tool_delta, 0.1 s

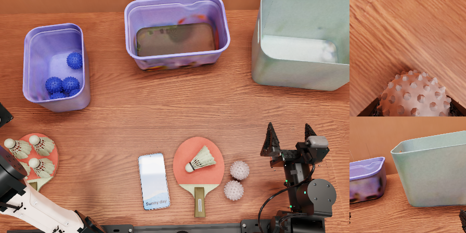R 285 710 231, -3 3 100, 99 16 2, 93. L -547 869 315, -33 88 34, 72 0 70, 47. Camera 893, 0 94 35, 100 0 0

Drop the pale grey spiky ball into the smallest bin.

R500500500500500500500 L500500500500500500493
